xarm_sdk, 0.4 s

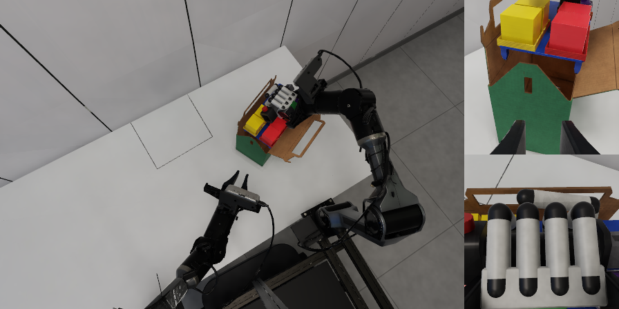R 335 -322 316, 59 22 -78, 38 -93 2, 68. L 232 -102 246, 58 -76 -30, -80 -61 1, 21. Camera 79 19 1038, 27 -16 -95, -51 -86 0
right.set_servo_cartesian([334.6, -322.0, 316.1, 178.2, -39.2, 23.2])
right.set_gripper_position(580)
left.set_servo_cartesian([231.9, -101.8, 245.6, 178.8, -72.7, -51.5])
left.set_gripper_position(176)

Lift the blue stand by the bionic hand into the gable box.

right.set_servo_cartesian([334.6, -322.0, 316.1, 178.3, -39.2, 23.2])
right.set_gripper_position(233)
left.set_servo_cartesian([232.9, -105.2, 256.5, 178.5, -74.5, -51.3])
left.set_gripper_position(181)
